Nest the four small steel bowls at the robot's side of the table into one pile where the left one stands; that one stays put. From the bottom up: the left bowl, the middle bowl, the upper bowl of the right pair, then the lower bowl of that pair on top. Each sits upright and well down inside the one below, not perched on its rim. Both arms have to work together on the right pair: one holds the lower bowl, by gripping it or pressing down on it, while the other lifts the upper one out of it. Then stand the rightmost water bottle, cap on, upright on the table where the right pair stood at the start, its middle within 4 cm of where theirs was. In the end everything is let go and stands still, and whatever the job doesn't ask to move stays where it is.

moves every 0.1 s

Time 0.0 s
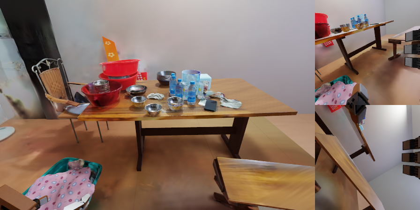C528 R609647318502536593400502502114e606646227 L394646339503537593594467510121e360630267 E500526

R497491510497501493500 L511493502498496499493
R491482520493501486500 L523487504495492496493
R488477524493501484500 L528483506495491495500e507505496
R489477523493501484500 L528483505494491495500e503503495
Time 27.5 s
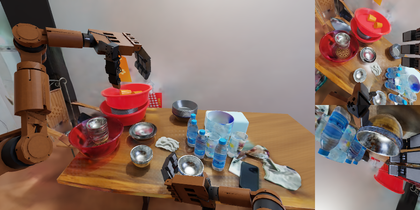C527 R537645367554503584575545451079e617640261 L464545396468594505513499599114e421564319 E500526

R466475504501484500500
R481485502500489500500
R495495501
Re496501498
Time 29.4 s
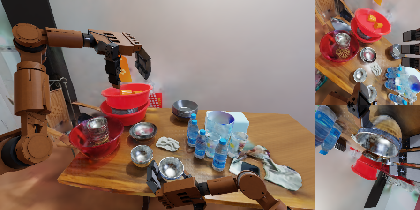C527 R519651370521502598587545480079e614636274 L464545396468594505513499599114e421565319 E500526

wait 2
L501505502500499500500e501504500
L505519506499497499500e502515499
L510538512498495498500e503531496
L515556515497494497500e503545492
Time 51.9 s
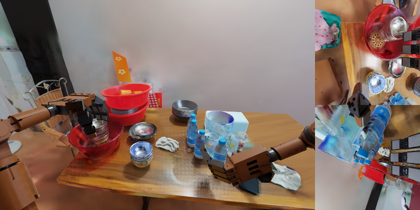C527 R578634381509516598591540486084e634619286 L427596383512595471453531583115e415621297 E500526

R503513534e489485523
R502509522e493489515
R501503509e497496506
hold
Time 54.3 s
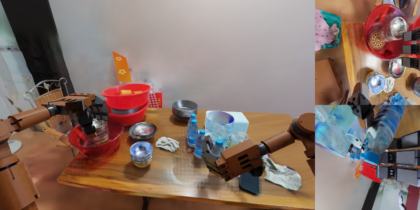C527 R570630382505516599592538489037e629617291 L427596383512595471453531583115e415621297 E500526

hold
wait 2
R472508491500495500500e489505501
R420523471500485500500e467514501
R408524463500483500500e461516501
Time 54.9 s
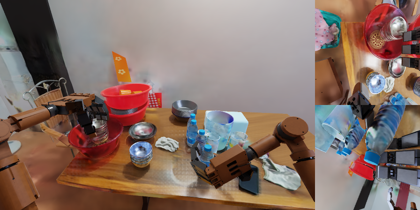C527 R551635376493516599592538501037e623619292 L426596383512595471453531582115e415621297 E500526

R451512478500491501500e479508499
R489502495
hold
hold
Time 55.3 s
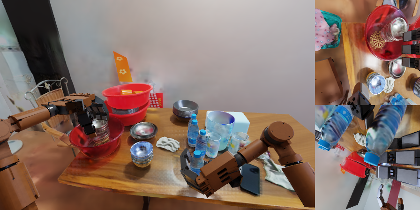C527 R543637372488515598592539505037e618621292 L427596383512595471453531583115e415621297 E500526

hold
hold
R501499500499500499540
R500499500500500499540
R500500500500500500520
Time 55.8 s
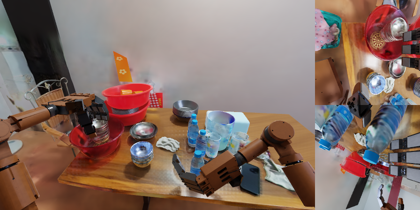C527 R543636372488515598592539505080e618621292 L427596383512595471453531583115e415621297 E500526

R500500500500500500506
hold
hold
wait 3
R504497499
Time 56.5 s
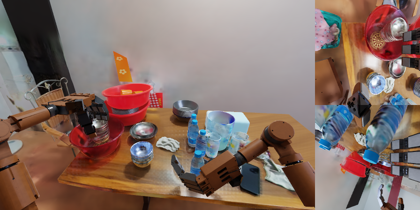C527 R543636372488515598592539505083e619621291 L427596383512595471453531583115e415621297 E500526

R508494497
R512483480
R513471463
R514468457
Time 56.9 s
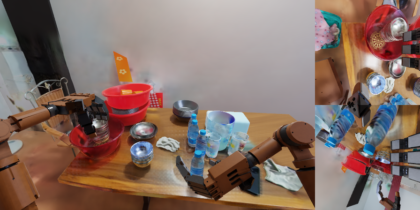C527 R548627362488515598592538505083e623623287 L427596383512595471453531583115e415621297 E500526

R514468457
R514468457
R513468457
R508482475
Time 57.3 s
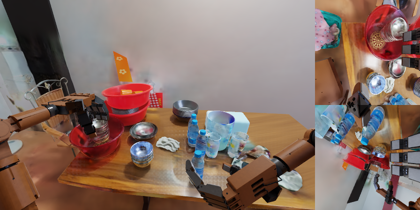C527 R553615345488515598592539505083e630624282 L427596383512595471453531583115e415621297 E500526

R502495493
hold
hold
hold
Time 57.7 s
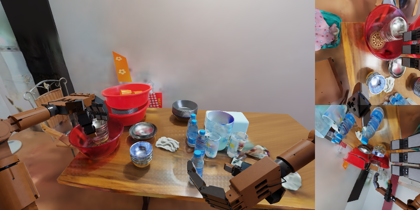C527 R553614344488515598592539506083e630624281 L427596383512595471453531583115e415621297 E500526

hold
hold
hold
hold
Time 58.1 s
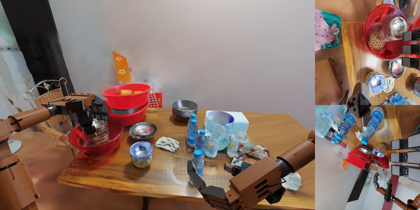C527 R553614344488515598592539506083e630624281 L427596383512595471453531583115e415621297 E500526

hold
hold
hold
hold
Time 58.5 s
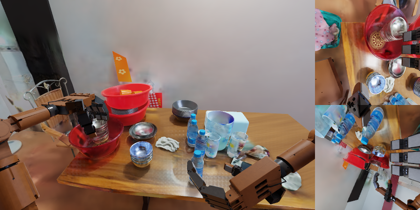C527 R553614344488515598592539506083e630624281 L427596383512595471453531583115e415621297 E500526

hold
hold
hold
hold
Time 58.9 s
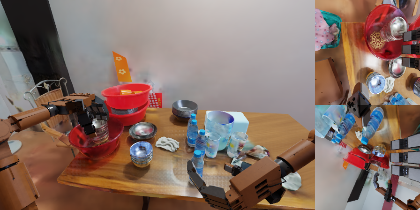C527 R553614344488515598592539506083e630624281 L427596383512595471453531583115e415621297 E500526

done
